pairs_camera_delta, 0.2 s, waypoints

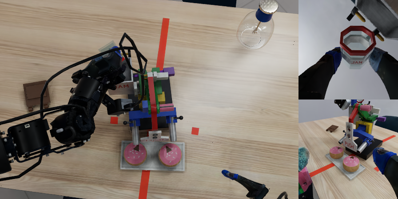R 125 187 714, -73 -65 20, 68 -69 24, 90. L -85 -100 744, 27 -77 58, -72 24 65, 38. Camera 895, 0 -32 -95

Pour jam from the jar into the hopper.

R: position x=+0 y=+0 z=+0 rotation rx=+0.1 ry=+0.0 rz=+0.0 grip=+1 | L: position x=-1 y=+0 z=+0 rotation rx=+0.8 ry=-0.7 rz=+0.5 grip=-14
